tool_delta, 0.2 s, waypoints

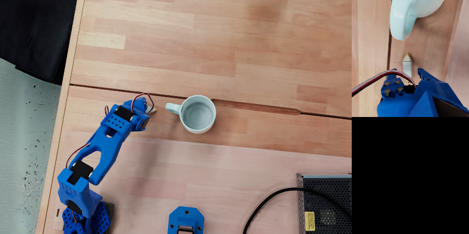R -141 827 109, 8 99 14, 0 14 -99, 36. Camera 853, -8 99 12, 100 8 0

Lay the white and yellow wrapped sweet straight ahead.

R500500504500500500499
